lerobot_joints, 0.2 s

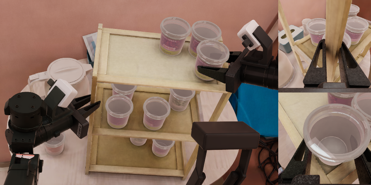R joints 49 83 -107 41 -2 -3, 258 -77 451, 64 68 -37, 73 -68 0, 56. L joints -3 64 -35 -24 -50 5, 255 169 329, 60 -79 -13, -80 -60 -1, 20. Camera -250 218 954, 64 -19 -75, -14 -98 13
{"right_j1.pos": 49.0, "right_j2.pos": 83.2, "right_j3.pos": -106.7, "right_j4.pos": 41.4, "right_j5.pos": -2.3, "right_j6.pos": -2.9, "right_grip.pos": 56, "left_j1.pos": -2.6, "left_j2.pos": 64.4, "left_j3.pos": -35.1, "left_j4.pos": -23.7, "left_j5.pos": -49.9, "left_j6.pos": 5.4, "left_grip.pos": 20}

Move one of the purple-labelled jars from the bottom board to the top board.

{"right_j1.pos": 48.7, "right_j2.pos": 82.6, "right_j3.pos": -104.3, "right_j4.pos": 39.4, "right_j5.pos": -1.8, "right_j6.pos": -3.0, "right_grip.pos": 49, "left_j1.pos": -2.6, "left_j2.pos": 64.4, "left_j3.pos": -35.1, "left_j4.pos": -23.7, "left_j5.pos": -49.9, "left_j6.pos": 5.4, "left_grip.pos": 12}
